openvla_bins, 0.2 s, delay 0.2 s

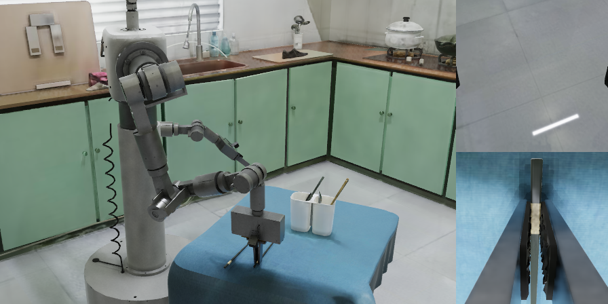R 98 348 1719, 3 91 41, -91 -15 40, 5. L 76 43 2649, 71 54 45, 29 36 -89, 94. Base. Camera 930, 0 -94 -34

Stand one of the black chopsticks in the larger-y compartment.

135 106 127 122 125 126 0 128 128 128 128 128 128 254 128 128 128
